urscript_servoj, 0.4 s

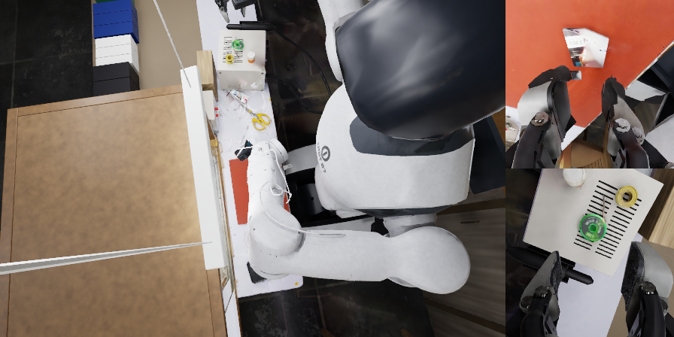R joints 72 -44 -129 -69 -91 -25 -78, 259 -588 298, -9 38 -92, 97 23 0, 57. L joints 170 102 -142 -92 -29 31 -41, 237 -63 73, 0 0 -100, -87 -48 0, 25. Camera 318 149 1094, -4 -24 -97, -99 16 0
servoj([1.2614, -0.7612, -2.2452, -1.2047, -1.5820, -0.4421, -1.3601]) # right
rq_move(135) # right
servoj([2.9664, 1.7796, -2.4721, -1.6046, -0.5148, 0.5325, -0.7241]) # left
rq_move(202) # left

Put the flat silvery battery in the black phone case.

servoj([3.0080, 1.7934, -2.4411, -1.5695, -0.5009, 0.5256, -0.7010]) # left
rq_move(139) # left
